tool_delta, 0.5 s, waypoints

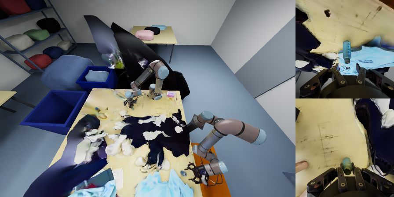R -226 1077 609, 0 100 0, -27 0 -96, 34. L 362 1034 -128, -83 52 -22, 26 0 -97, 66. Camera 1152, 0 82 57, 100 0 0

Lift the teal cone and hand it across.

R500501473500500500466 L500500500500500500501
